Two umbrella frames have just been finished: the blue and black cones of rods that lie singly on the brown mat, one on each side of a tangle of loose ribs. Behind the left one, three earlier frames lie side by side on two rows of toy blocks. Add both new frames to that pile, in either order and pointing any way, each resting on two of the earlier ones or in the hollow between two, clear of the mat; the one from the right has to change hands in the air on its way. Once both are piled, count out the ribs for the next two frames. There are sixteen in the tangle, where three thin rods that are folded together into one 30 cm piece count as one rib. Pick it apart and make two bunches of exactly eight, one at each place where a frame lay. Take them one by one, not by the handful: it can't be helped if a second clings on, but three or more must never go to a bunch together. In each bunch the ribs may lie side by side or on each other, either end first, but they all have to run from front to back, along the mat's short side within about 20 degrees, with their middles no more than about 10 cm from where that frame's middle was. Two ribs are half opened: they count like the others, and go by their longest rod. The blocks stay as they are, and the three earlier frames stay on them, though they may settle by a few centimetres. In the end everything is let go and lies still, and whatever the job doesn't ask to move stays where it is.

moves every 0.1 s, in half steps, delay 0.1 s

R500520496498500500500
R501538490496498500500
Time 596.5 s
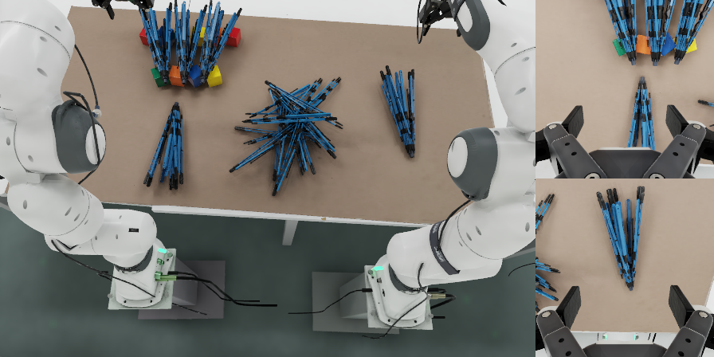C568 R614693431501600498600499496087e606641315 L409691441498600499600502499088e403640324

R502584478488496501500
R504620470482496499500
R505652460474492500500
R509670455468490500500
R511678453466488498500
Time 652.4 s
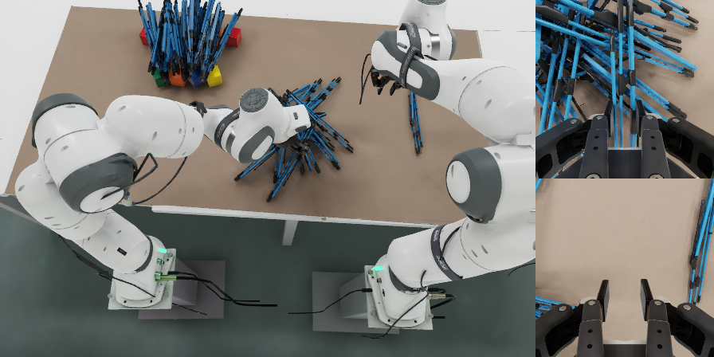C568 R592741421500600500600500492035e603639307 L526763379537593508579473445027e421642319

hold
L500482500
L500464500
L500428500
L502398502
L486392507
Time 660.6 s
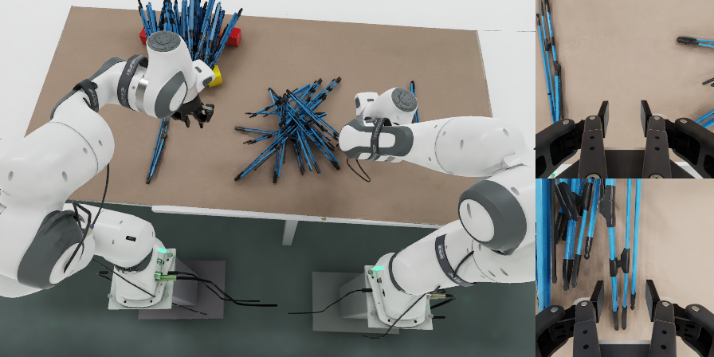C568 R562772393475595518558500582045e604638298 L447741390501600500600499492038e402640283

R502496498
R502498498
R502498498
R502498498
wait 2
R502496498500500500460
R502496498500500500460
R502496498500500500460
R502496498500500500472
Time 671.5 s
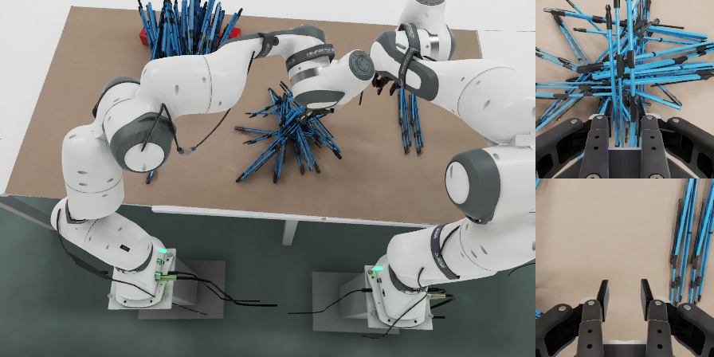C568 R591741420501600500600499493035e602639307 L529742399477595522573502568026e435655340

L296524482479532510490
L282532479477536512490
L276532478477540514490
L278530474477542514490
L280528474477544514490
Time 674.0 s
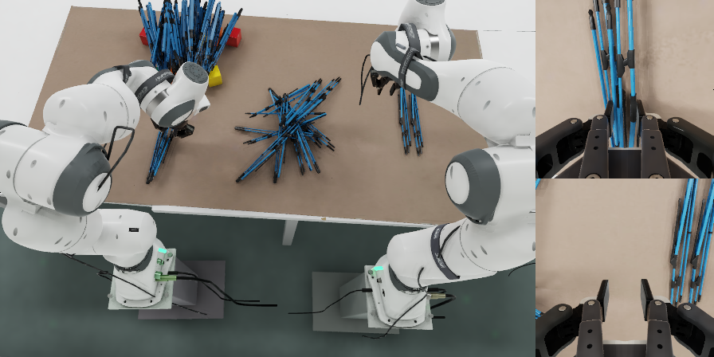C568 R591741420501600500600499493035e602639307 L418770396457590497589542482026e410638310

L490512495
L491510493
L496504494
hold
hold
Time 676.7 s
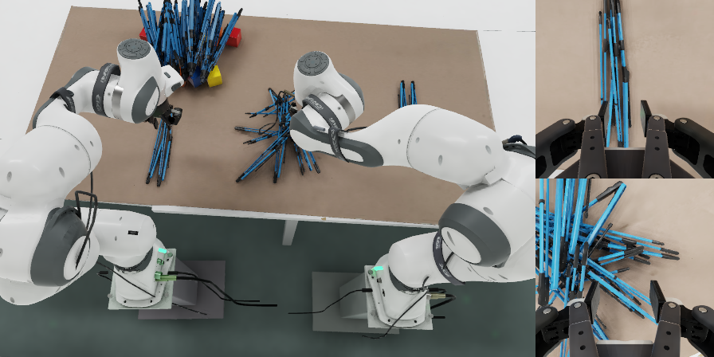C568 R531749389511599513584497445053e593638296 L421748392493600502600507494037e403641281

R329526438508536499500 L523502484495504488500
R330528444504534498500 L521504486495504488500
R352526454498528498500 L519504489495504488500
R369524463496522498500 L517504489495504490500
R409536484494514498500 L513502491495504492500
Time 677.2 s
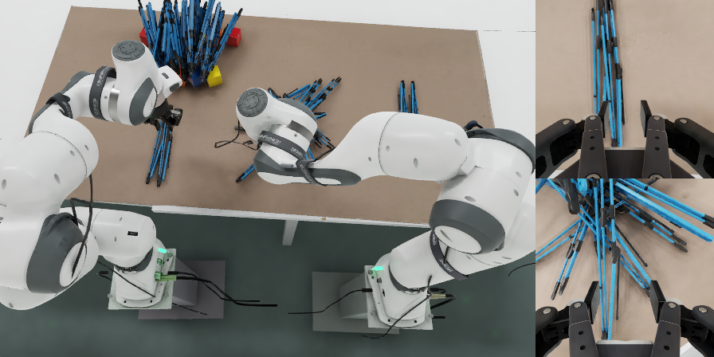C568 R503752374516597519570502429053e587640303 L423747391497600502600503494037e402642278

R440548498494508498500 L508500493498502494500
R469554508494504498500 L504500496
R483554513
R487550515
R489546515
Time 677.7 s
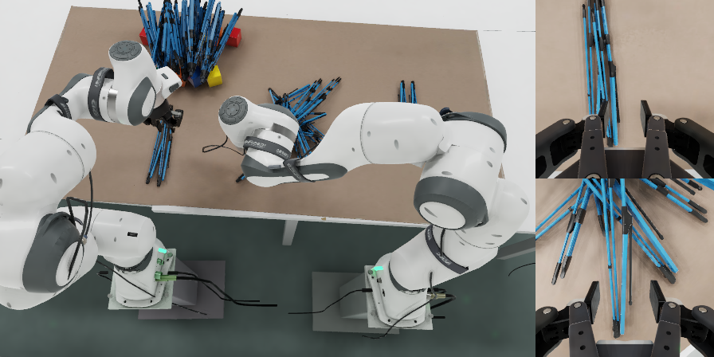C568 R496759372517597516567501426053e582644313 L424748390501600501600499492037e401642278

R493546515
R495548512
R497550510
R497550508
R494538506
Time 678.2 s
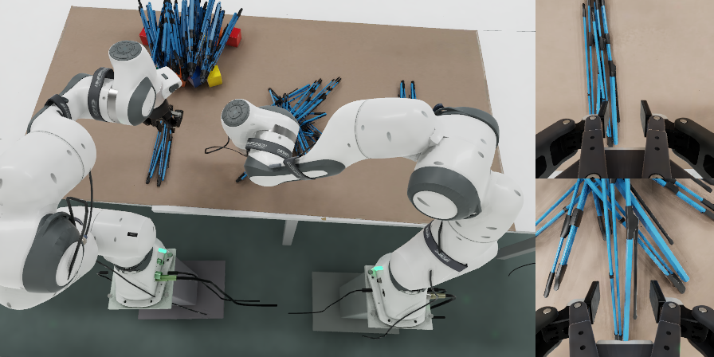C568 R497765374517597516567500425053e581645317 L424748390501600500600499492037e401642278

R492526505
R490518505
R490512505
R490510505
R490508505
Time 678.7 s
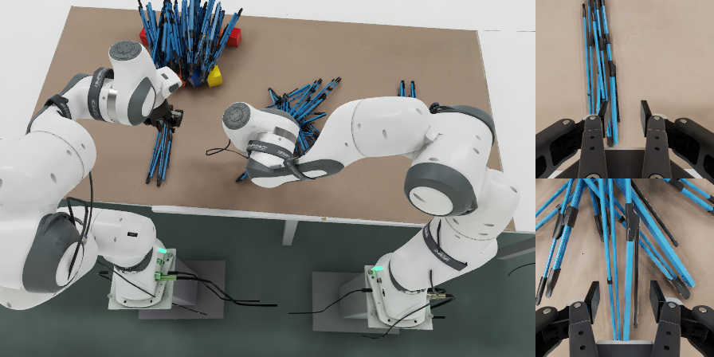C568 R497769374517597515567500425053e580646319 L424748390501600500600499492037e401642278

R492504505
R492502505
R496500504
hold
hold
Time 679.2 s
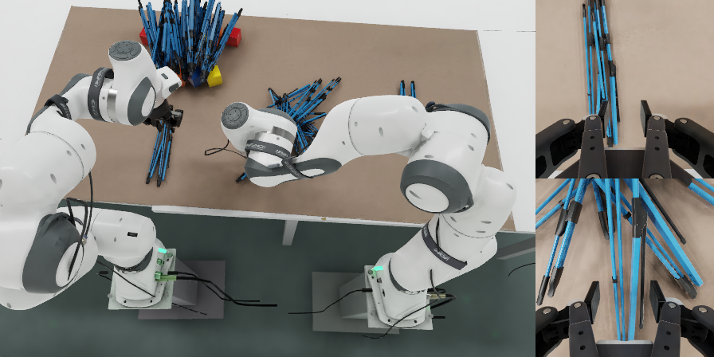C568 R495770375517597515566500425053e579647320 L424748390501600500600499492037e401642278

R504496498
R504498498
R504498498
R504498498
R504498498
R504498498
R502496498
R502496498
hold
R502496500500500500460
R502496500500500500460
R502496500500500500460
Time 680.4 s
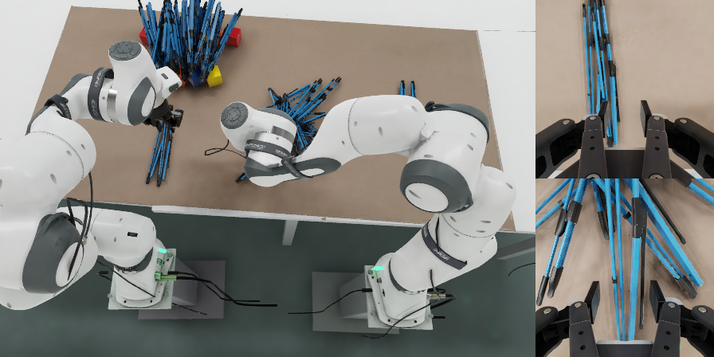C568 R496770375517597515566500425045e579647320 L424748390501600500600499492037e401642278

R502496500500500500463
R502478500500500500478
R502460500500500500478
R502428500500500500478
R504404496
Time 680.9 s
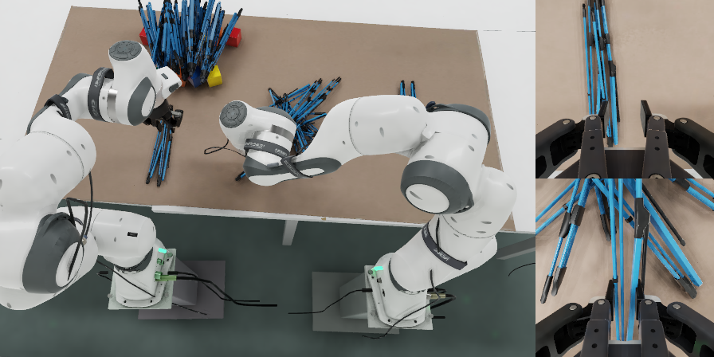C568 R496767376518597516566500425021e580647319 L424748390501600500600499492037e401642278

R526406500
R546420505496496502490
R594456519492488505490
R630488529489480509490
R667510538489474511490
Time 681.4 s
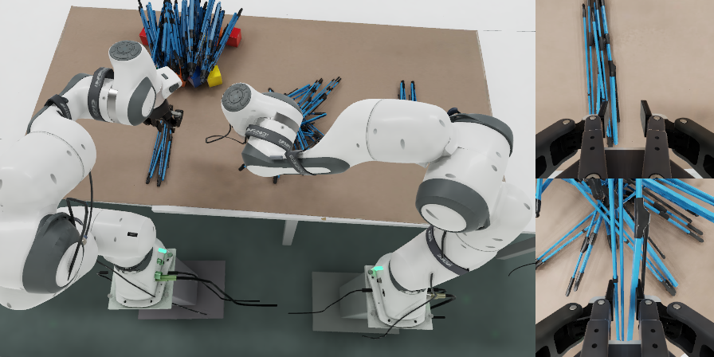C568 R501753378518597516569499427021e585642310 L424748390501600500600499492037e401642278

R684518545491470515490
R692518544491466515490
R689514541491464517490
R683512541491462519490
R679512541491460519490
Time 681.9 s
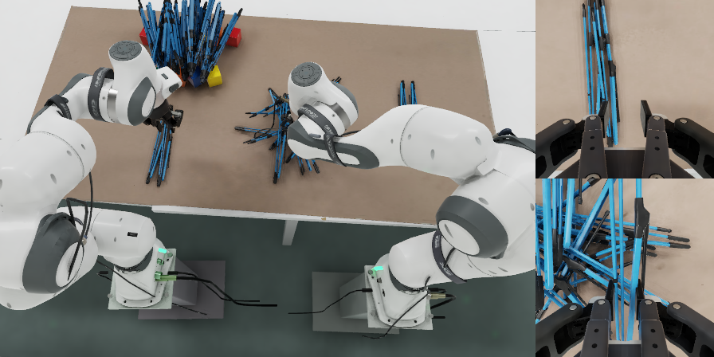C568 R535755389510599510582497444021e594638298 L424748390501600500600499492037e401642278

R675514542491460519490
R672516544491458519490
R668516546491460521490
R666516548491462521490
R664516548493464519490
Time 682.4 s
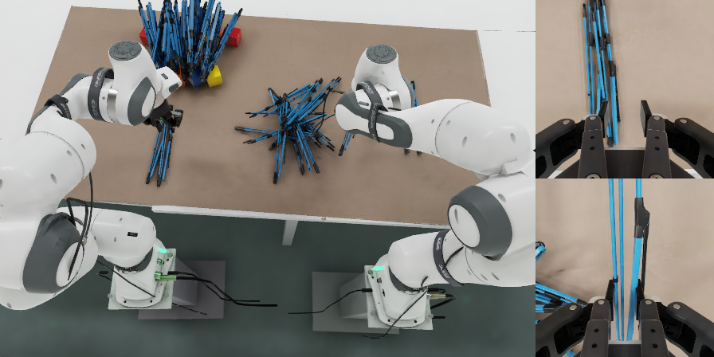C568 R570757399500600504595501468021e600638296 L424748390501600500600499493037e401642278

R662520551491466517490
R644524550491472515490
R628524555491476515490
R594538549493484513490
R565552543495490510490
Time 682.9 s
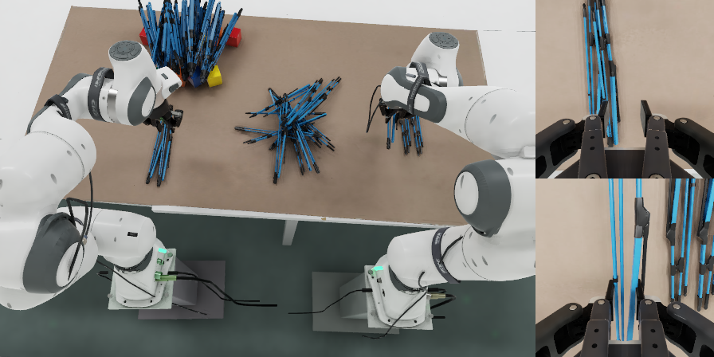C568 R601759406494600499599506487021e604638301 L424748390501600500600499493037e401642278

R532570530497494508490
R510578523499498508490
R499574518501500508490
R499566516501500508490
R499546514503500508490
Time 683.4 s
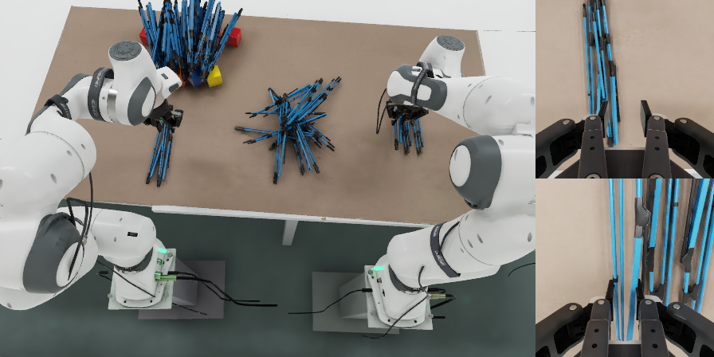C568 R608769409493600495599507490021e605640312 L424748390501600500600499493037e401642278

R499528512503500508490
R499516512502500506490
R499510512504502506490
R499508512504502506490
R499508512504502506490
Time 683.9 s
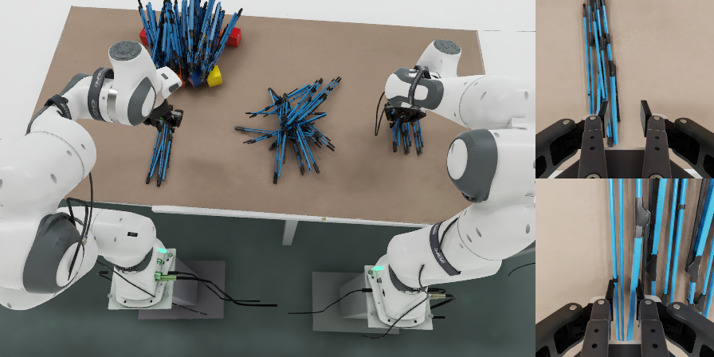C568 R607772409492600495599507491021e605641315 L424748390501600500600499493037e401642278

R501510508502500506490
R502510504
R504508502
R502504502
hold
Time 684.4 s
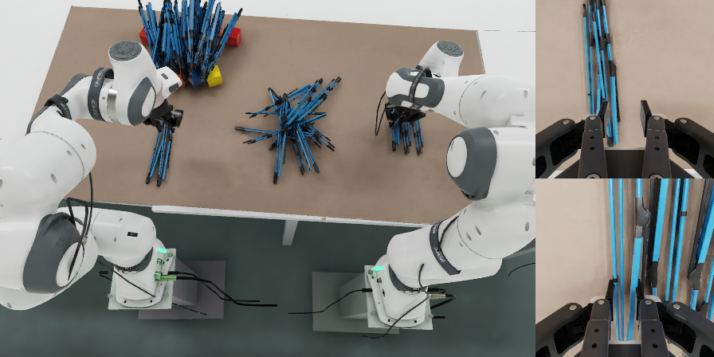C568 R608774410490599496599510490021e606641316 L424748390501600500600499493037e401642278

hold
hold
hold
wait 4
R498500498500500500514 L522500498500502500517
R500500498500500500511 L544502495502502500517
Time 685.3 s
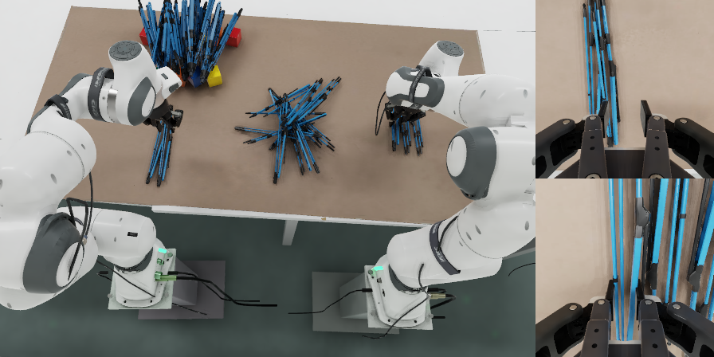C568 R607774411490599497599510491021e606641316 L424748390500600500600500493038e401642278

R500482498500500500511 L592504491504502500516
R500464498500500500505 L632506491508502499500
R494430500 L670506490514504499500
R490400501 L692508488516506497500
R465386513502500494500 L702512490518506495500
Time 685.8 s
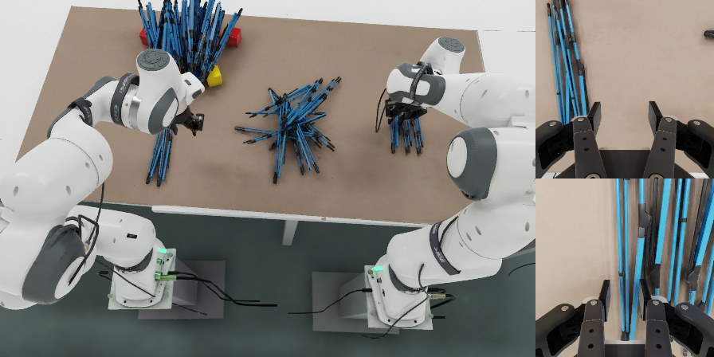C568 R607770412489599496599511491032e605641315 L442748387499600506600501492054e403642278

R442384524505500486500 L706514493516506495500
R430404531505500480500 L710518495514506493500
R430422533504498476500 L714520497512506493500
R450448528503500480500 L712520499512508493500
R470464522503500482500 L711520501510508495500
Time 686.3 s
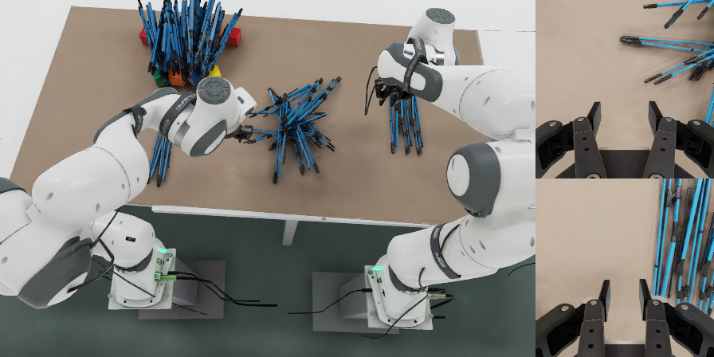C568 R594751418493600499600507493032e603639309 L477749382500598521600502491054e408641282

R495480512501502486500 L691518504506508496500
R510492505499502488500 L673516510504506496500
R516500501499504488500 L634528521498504494500
R518502501499504488500 L602542527495504492500
R518502501499504488500 L568552529493504492500
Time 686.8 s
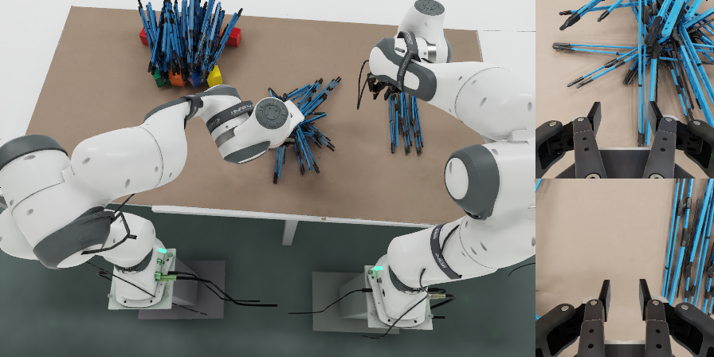C568 R589748420495600501600505494032e602639309 L504751379500596529599503488054e416639298

R516502501499502490500 L548556529494502494500
R512502501499502492500 L538554523494502494500
R506502502 L536548522494504494500
L535546520496504494500
L533544520496504494500
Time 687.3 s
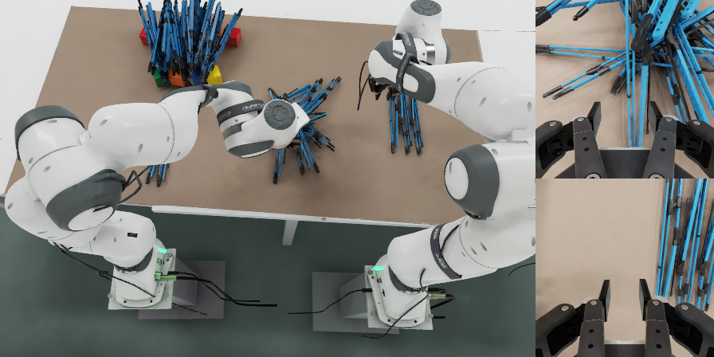C568 R591748420500600500600500493032e602639309 L508760383500596527599503489054e418640312

L533544520496504494500
L531544520496504494500
L531534518496502494500
L529526516495502492500
L529518514496502494500
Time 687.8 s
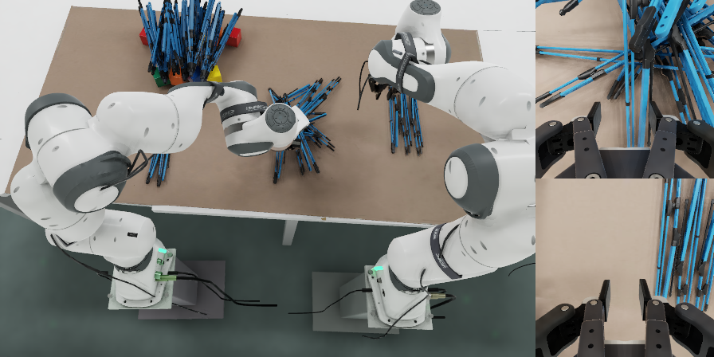C568 R592748421500600500600500493032e602640310 L508766384500596527599503489054e419641319

L529512512498504494500
L527510512498504494500
L527510510498504494500
L523512508
L516512503
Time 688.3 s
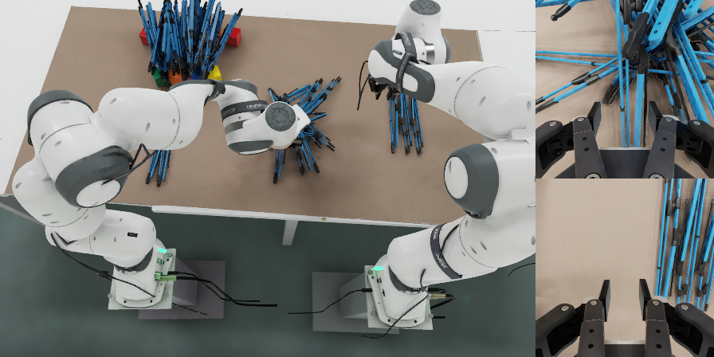C568 R592748421500600500600500493032e602640310 L510766385502596527599501488054e419642321

L512510499
L508506495
L504500496
L500494498
L496492500
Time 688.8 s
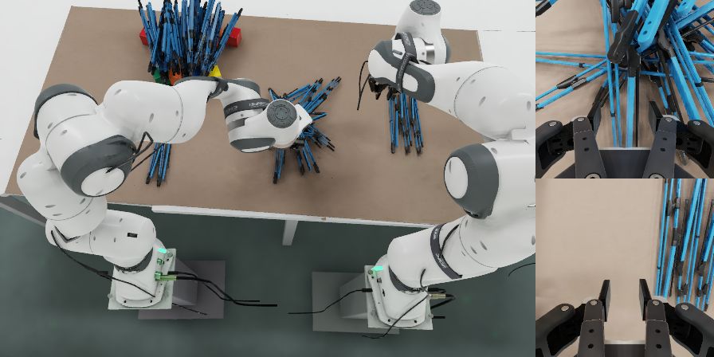C568 R592748421500600500600500493032e602640310 L513768385504597525599499487054e420643326

L494494500
L492494503
L492494501
L492494501
L492494501
L492494501
L492494501502500502460
L494496498502500502460
L494498498502500502460
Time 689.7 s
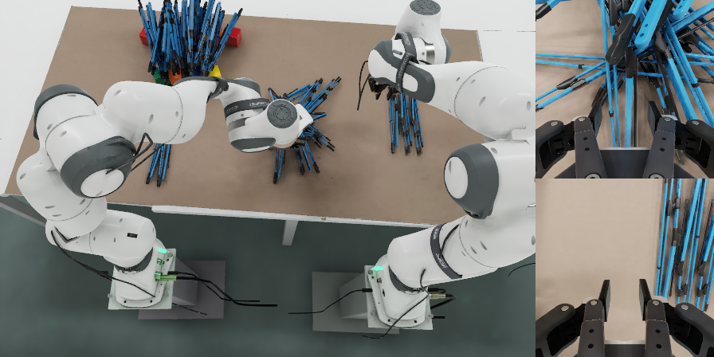C568 R592748421500600500600500493032e602640310 L513767386504597525599499487045e420643325

L492502497500500502464
L494504496500500502477
L494504496500500502477
L496502498500500502477
hold
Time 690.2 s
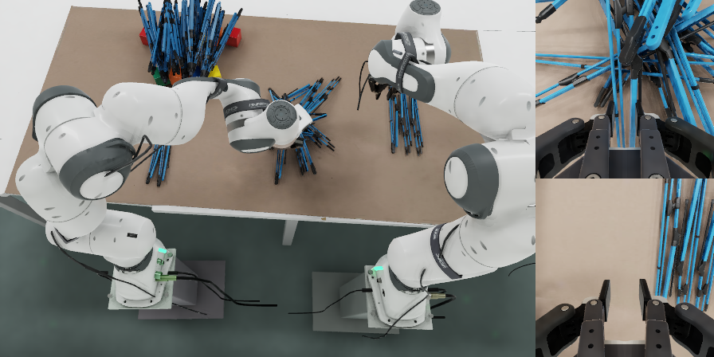C568 R592748421500600500600500493032e602640310 L512767386504597526599500487024e420643324

hold
hold
hold
L502484500
L502468500
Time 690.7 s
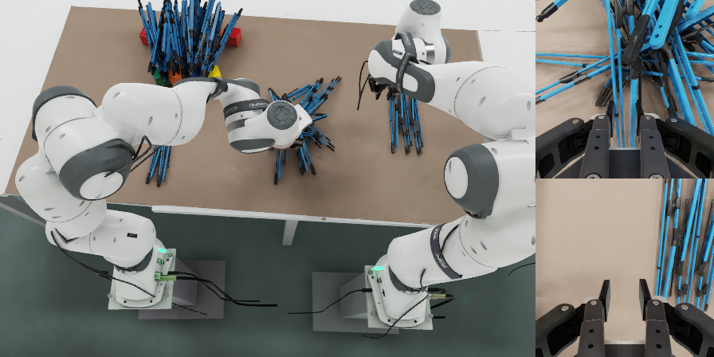C568 R592748421500600500600500493032e602640310 L512767386503597526599500487024e420642323

L502442500
L504420498
L504400498
L506388500
L506386500
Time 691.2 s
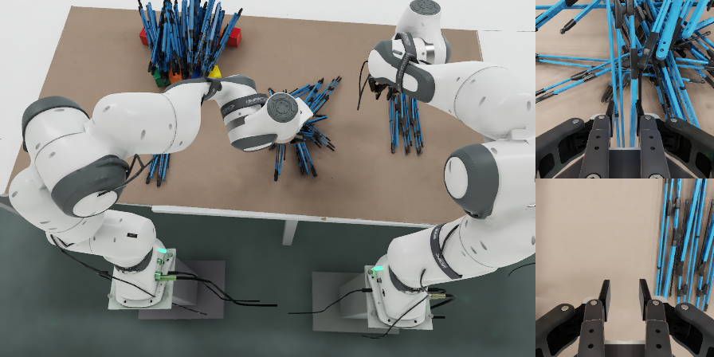C568 R592748421500600500600500493032e602640310 L511757385502596526599501489024e419641315

L506388500
L508408497
L508428499496504498490
L508458499494504496490
L510480499492504497490
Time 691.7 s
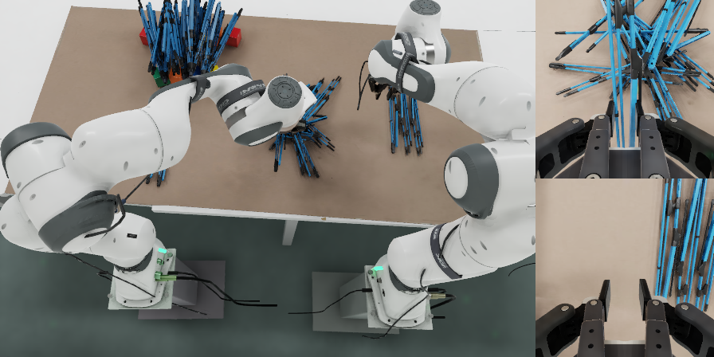C568 R592748421500600500600500493032e602640310 L511740385501596529599502489024e417639302

L510494499492506497490
L512498499492506499490
L512498499492506499490
L512498499492506497490
L512498501494504496490
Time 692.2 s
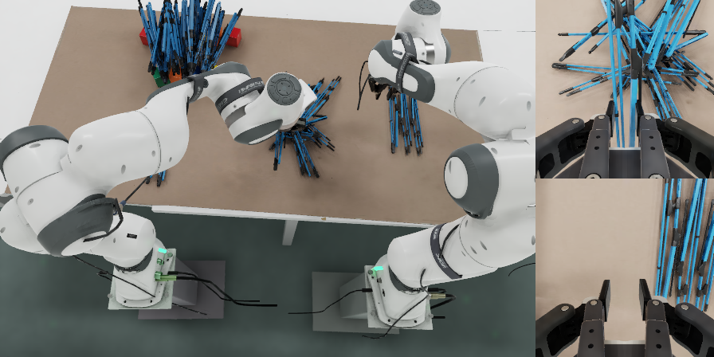C568 R592748421500600500600500493032e602640310 L511738385502596528599501489024e416639301

L510500501496504498490
L508502501
L508504499
L506506500
L506506500
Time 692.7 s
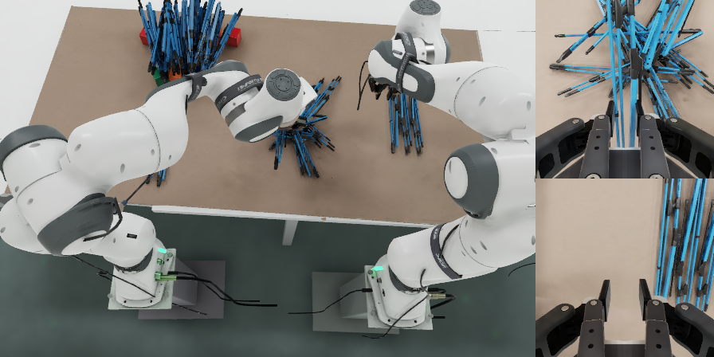C568 R592748421500600500600500493032e602640310 L511737386503596527599501487024e416639301

L504506500
L504504500
hold
hold
hold
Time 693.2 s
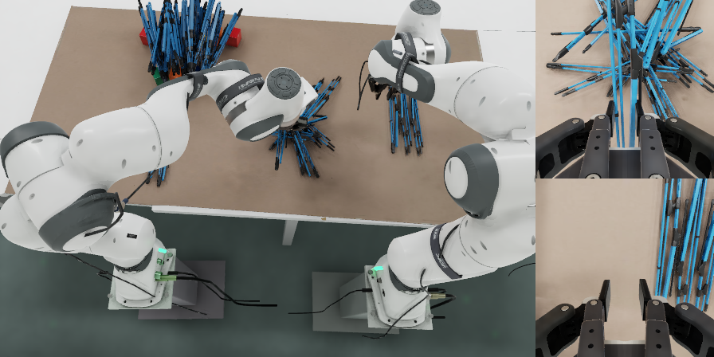C568 R592748421500600500600500493032e602640310 L512738386503597526599500487024e417639303

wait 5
L478504502500498500490
L458508501498498500490
L412518498494498500490
L369528497492498503490
L327532494490498503490
L305530490490496503490
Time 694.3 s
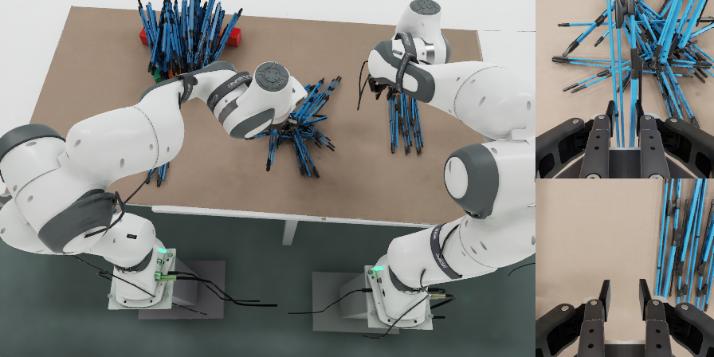C568 R592748421500600500600500493032e602640310 L503742386503598518599499486024e415639300

L296528484490496503490
L294528481488496503490
L298530476486496503490
L302534474484496501490
L308536474484496501490
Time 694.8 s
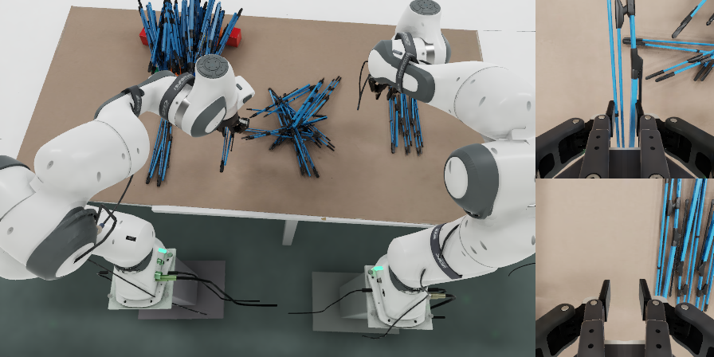C568 R592748421500600500600500493032e602640310 L468750386500600506599501488024e408639289

L312536473484496501490
L328536476488496501490
L342536479490496501490
L380554482
L413572484
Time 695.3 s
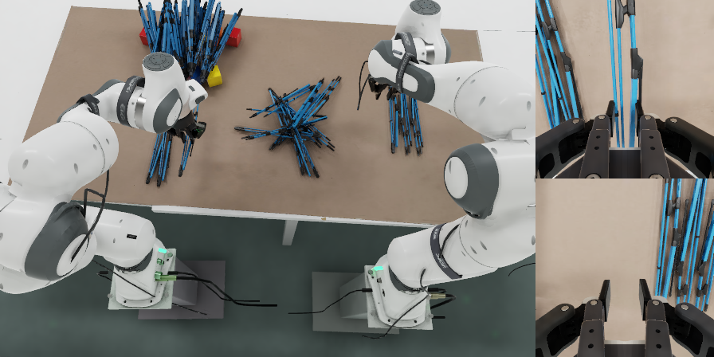C568 R592748421500600500600500493032e602640310 L437758384501600494599499490024e404640286

L447578488504500504490
L467582492506502504490
L478572498
L484564501
L488544503
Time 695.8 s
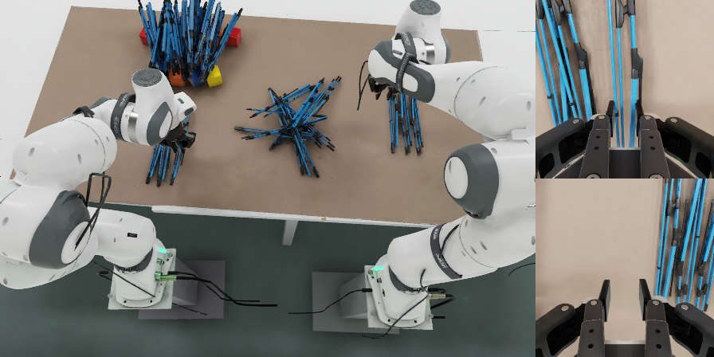C568 R592748421500600500600500493032e602640310 L430769382501600494600499490024e404639289

L488528503
L488516503
L488510503
L488508503
L486508503
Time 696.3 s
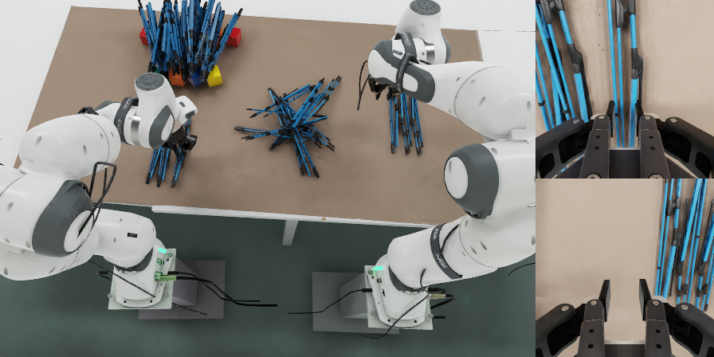C568 R592748421500600500600500493032e602640310 L430773382501600494599499490023e405638293

L488508501
L490506499
L492504501
L494502500
hold
